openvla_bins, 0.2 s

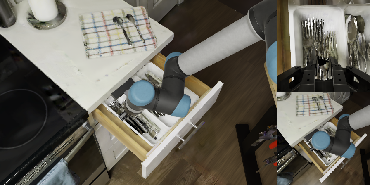R -31 74 1131, -14 26 96, 74 -62 28, 20. Camera 877, -1 -52 -85

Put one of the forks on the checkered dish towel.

130 120 111 128 128 128 1
